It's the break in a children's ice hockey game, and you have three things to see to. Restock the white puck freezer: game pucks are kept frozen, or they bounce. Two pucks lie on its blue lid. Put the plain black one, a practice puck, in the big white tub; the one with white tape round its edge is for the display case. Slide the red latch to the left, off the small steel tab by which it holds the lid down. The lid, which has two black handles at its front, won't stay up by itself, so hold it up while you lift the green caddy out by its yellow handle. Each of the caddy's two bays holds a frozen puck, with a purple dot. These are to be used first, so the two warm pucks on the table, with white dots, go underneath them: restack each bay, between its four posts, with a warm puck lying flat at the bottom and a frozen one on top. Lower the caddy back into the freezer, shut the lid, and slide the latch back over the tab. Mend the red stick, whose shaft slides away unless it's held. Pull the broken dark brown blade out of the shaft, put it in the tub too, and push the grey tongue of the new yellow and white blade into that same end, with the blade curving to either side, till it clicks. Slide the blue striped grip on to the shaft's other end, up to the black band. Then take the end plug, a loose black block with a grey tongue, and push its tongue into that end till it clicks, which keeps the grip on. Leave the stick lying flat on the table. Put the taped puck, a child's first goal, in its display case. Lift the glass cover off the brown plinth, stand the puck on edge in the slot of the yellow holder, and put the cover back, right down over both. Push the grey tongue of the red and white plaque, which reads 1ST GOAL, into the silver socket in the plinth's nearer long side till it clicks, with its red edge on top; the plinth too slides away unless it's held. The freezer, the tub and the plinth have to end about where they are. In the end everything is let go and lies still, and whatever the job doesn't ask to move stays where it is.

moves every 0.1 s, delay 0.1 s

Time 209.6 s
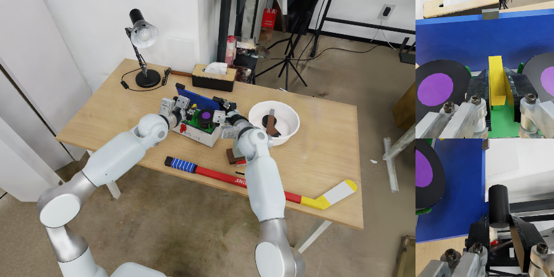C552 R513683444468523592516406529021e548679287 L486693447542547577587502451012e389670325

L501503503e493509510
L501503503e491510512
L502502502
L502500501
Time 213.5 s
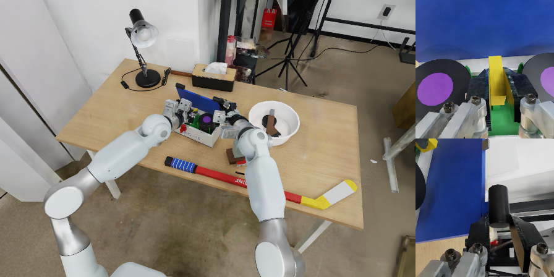C552 R513683444468523592516406529021e548679287 L487702449541553574587502451012e389676332

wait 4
L501511501498500501490
L501520503496500501490
L501528503496500502490
L502530502497500502490
L501529500
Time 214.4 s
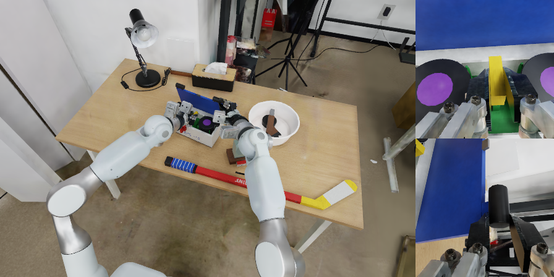C552 R513683444468523592516406529021e548679287 L487710450540557572587501451012e389678334

L501528499
L500518499
L500511499e496506505
L500504500500500500514e496505504
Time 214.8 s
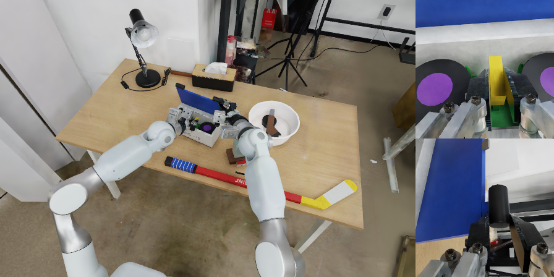C552 R513683444468523592516406529021e548679287 L487717450540557572587501451012e388679335

L500504499499500500513
L501503499500500500511
L501504499
L501505498
